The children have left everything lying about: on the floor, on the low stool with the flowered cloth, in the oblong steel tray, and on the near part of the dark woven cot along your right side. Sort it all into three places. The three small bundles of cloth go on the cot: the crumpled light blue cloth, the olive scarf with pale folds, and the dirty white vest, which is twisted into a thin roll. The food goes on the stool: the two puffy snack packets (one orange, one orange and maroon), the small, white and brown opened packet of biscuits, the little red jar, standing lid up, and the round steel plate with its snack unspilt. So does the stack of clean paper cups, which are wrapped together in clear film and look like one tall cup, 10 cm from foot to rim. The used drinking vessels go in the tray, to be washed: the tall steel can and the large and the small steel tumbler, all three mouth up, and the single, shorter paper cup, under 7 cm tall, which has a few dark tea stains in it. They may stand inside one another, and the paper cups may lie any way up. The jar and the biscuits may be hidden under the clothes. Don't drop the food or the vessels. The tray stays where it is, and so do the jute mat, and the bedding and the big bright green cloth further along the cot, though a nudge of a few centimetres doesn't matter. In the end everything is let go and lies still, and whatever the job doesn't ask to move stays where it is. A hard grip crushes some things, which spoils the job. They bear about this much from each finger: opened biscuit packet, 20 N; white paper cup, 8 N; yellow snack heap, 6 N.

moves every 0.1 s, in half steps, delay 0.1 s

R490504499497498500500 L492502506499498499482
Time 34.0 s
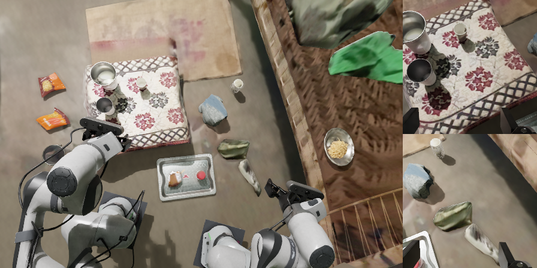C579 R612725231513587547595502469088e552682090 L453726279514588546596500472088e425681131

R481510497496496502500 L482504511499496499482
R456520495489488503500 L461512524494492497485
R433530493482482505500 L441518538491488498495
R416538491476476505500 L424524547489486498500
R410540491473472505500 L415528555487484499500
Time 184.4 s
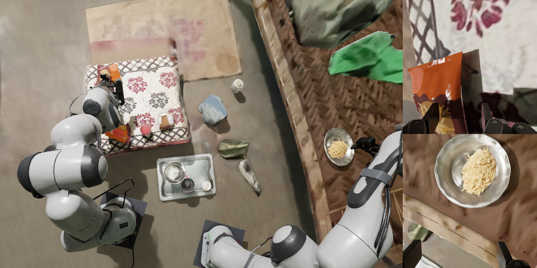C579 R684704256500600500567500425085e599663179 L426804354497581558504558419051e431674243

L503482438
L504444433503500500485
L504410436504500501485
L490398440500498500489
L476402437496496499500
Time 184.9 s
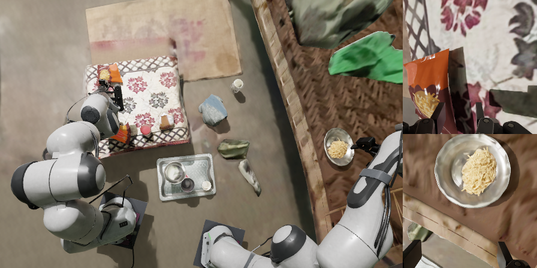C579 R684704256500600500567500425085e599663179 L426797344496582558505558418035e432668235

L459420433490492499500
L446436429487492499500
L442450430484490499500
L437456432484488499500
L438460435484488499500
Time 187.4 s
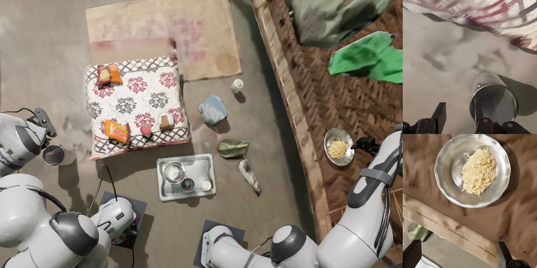C579 R684704256500600500567500425085e599663179 L368778278501600500551500414036e434654197

L446524491491502498500
L453526498494504497500
L459526503494506497500
L459522506496506499500
L462518509496506499500
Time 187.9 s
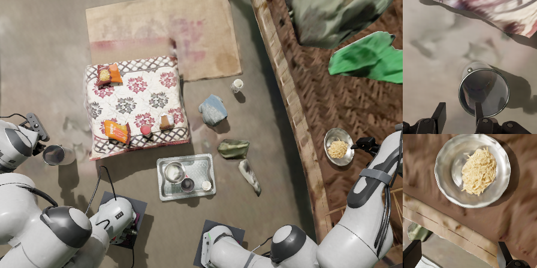C579 R684704256500600500567500425085e599663179 L363782272503600496554495416036e431654199

L465514511497506500500
L470516516499508499500
L471518517500508500500
L473520518500508500500
L474518520500508500500
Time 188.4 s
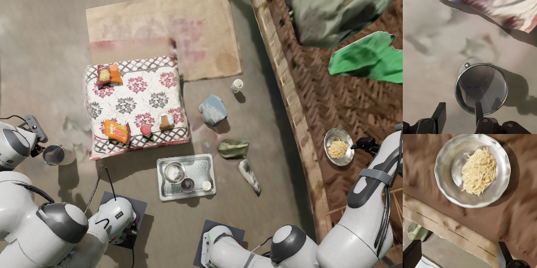C579 R684704256500600500567500425085e599663179 L361785270505600494554492416036e429655201

L474514522501508501500
L473510524501508501500
L473506524503508503500
L473506524503508503500
L474506525503508503500
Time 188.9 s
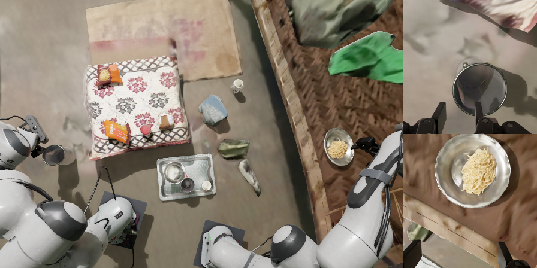C579 R684704256500600500567500425085e599663179 L361786270505600493555491417036e428655202

L474506525503508503500
L476506524503508503500
L482506519503506503500
L491506513
L499504507
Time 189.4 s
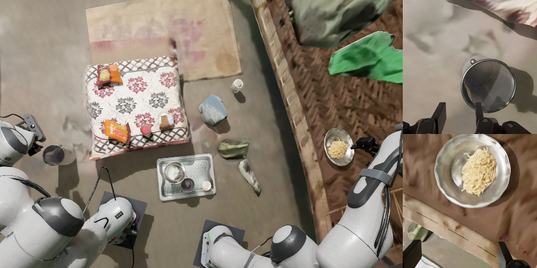C579 R684704256500600500567500425085e599663179 L358787273504600494551493415036e426656204

L503500503
L504496501
L504496498
L504496498
L503496497
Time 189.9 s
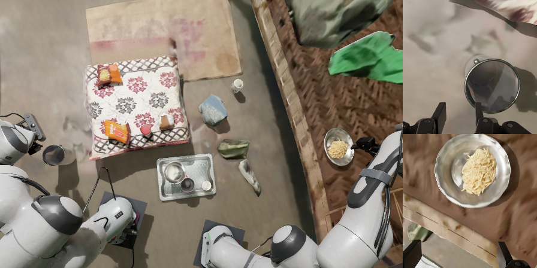C579 R684704256500600500567500425085e599663179 L357787274503600494551493414036e426656205

L504496498
L504496498
L504496498
L504496498
L506498497
L506500497
L504502496
L504502496
L503502497
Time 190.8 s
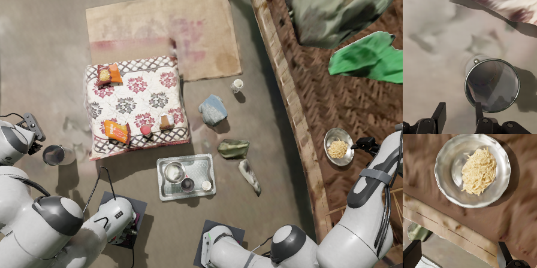C579 R684704256500600500567500425085e599663179 L358787273503600494551493414036e426656205

hold
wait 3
L500508500
L500516500
L500540500
L499560499
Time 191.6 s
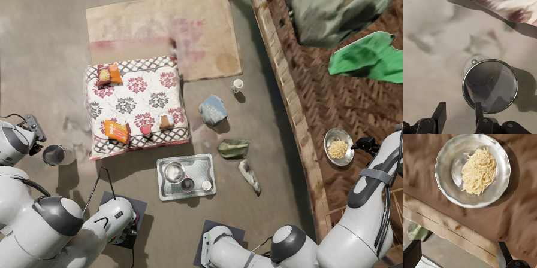C579 R684704256500600500567500425085e599663179 L358788273503600494551493414036e425656205

L499582499
L496594499
L494600500
L494602500
L494594503
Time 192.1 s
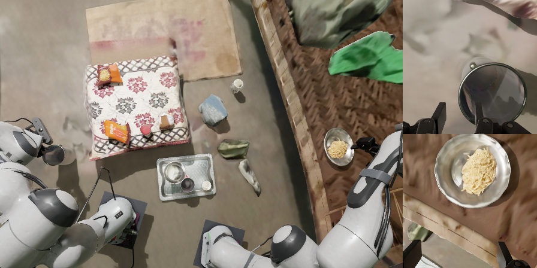C579 R684704256500600500567500425085e599663179 L359802271503600494552494415036e421658211

L494586503
L494572503
L494560503
L495546506
L495538506
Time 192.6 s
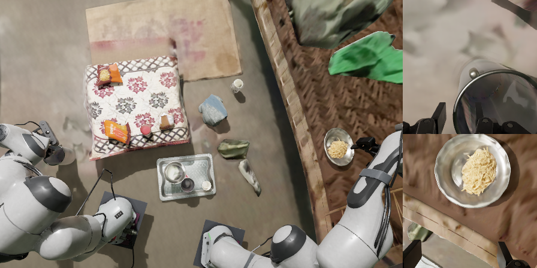C579 R684704256500600500567500425085e599663179 L359813270503600494552493415036e416662217

L495526506
L493520507
L493514507
L493512507
L493512507500502497465
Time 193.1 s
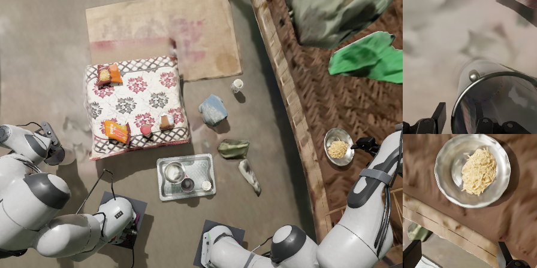C579 R684704256500600500567500425085e599663179 L359815270503600494552493415036e414663219

L495512509500502497465
L493512507499502499468
L493510507500500500478
L495506506500500500488
L499500501
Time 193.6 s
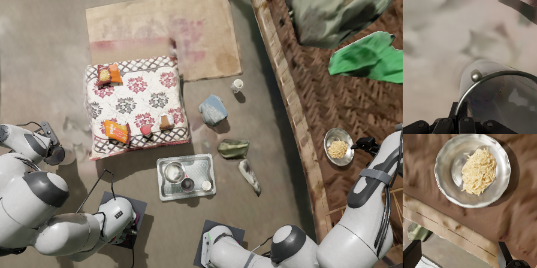C579 R684704256500600500567500425085e599663179 L359816271504600494551493415005e414664219

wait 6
L499492501
L499484501
L500464500
L500446500
L503424497
L507404493
L509408490
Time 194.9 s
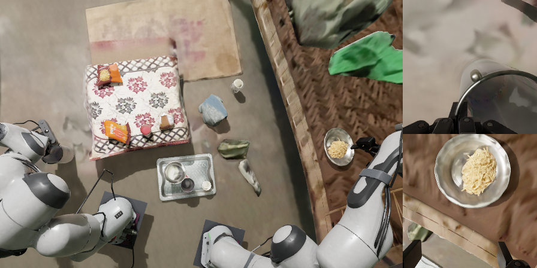C579 R684704256500600500567500425085e599663179 L357811273503600495552494415005e415663218

L512420487
L512444484
L512464481
L513476480
L512480478
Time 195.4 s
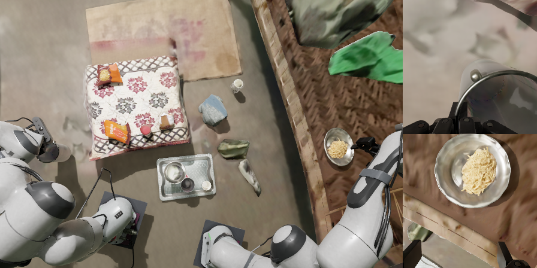C579 R684704256500600500567500425085e599663179 L357803273504600496552495415005e419659213

L510482480
L509482481
L505484486
L504490490
L503494494
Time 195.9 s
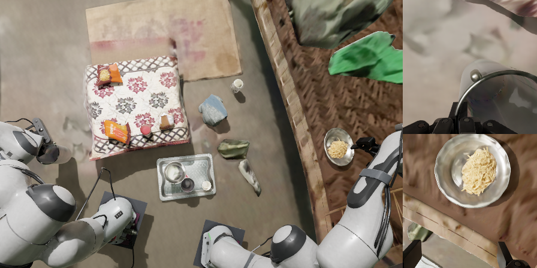C579 R684704256500600500567500425085e599663179 L358801271504600495551493414005e420659211

hold
L500504503
L500504506
L499504504
L497504503
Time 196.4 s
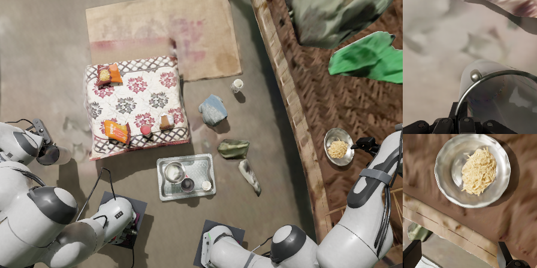C579 R684704256500600500567500425085e599663179 L359801271504600494551493415005e421658210

L496504502
L496504502
L496504502
L497504503
L497504503
L497504503
L496502504
L496502504
L496500504
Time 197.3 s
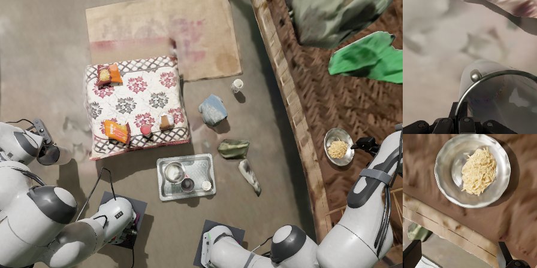C579 R684704256500600500567500425085e599663179 L359801271504600494552493415005e421658211

L496500504
L496500504
L497500503
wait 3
L500490500
L500478500
L504446501
L510416501
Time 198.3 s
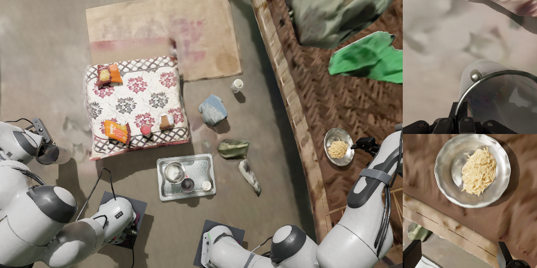C579 R684704256500600500567500425085e599663179 L358800272503600495552494415005e422658209

L528384502
L545362504499496499496
L568364505
L585372507
L607390511499496499496
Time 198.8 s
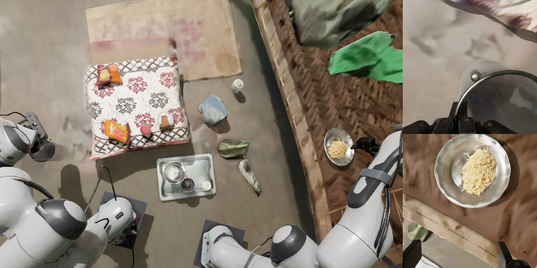C579 R684704256500600500567500425085e599663179 L363780275503600495552494415005e430655201

L622402511
L622424509
L619440503
L612452499500496497496
L609460499501494496496
